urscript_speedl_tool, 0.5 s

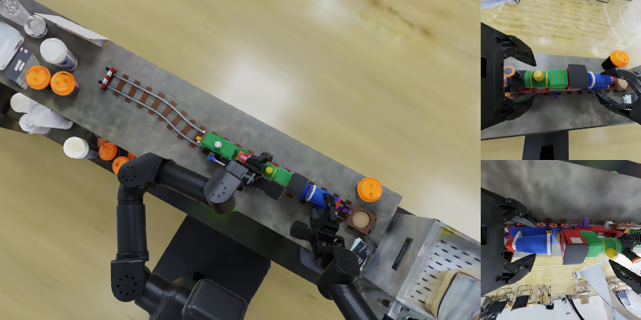R 285 1352 -43, 4 78 63, 37 -60 71, 71. L 85 1316 65, 35 93 9, -46 26 -85, 70. Camera 1438, 0 100 8, 100 0 0

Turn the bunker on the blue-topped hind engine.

speedl(in_tool([-0.001, 0.003, 0.000, 0.62, 0.00, 0.16]), a=5) # right
rq_move(61) # right
speedl(in_tool([0.000, 0.000, 0.000, 0.00, 0.00, 0.00]), a=5) # left
rq_move(66) # left
